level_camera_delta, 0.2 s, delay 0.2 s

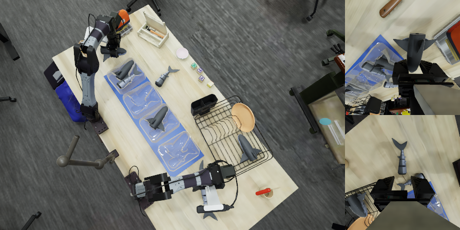R 174 1164 -42, 2 94 -33, -100 -1 -9, 71. L -347 1178 768, -6 100 -1, 10 2 99, 50. Camera 1258, 0 96 29, 100 0 0

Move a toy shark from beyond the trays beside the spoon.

R502494498499500498501 L477491499503484502459
